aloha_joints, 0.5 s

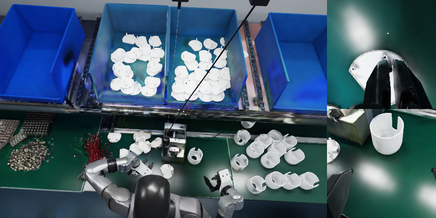R joints 14 -38 -65 -49 10 79 85, 171 -269 157, 73 35 -59, 39 -92 -6, 81. L joints -69 66 -74 -32 -6 33 -68, 196 98 35, -10 -15 -98, -82 57 -1, 4. Camera -112 -16 1117, 56 1 -83, 6 -100 3
[-1.198, 1.158, -1.300, -0.564, -0.099, 0.571, -1.186, 0.05, 0.245, -0.662, -1.127, -0.849, 0.179, 1.381, 1.479, 1.00]

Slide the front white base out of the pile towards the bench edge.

[-1.167, 1.204, -1.329, -0.742, -0.070, 0.653, -1.165, 0.00, 0.245, -0.662, -1.127, -0.849, 0.179, 1.381, 1.479, 1.00]
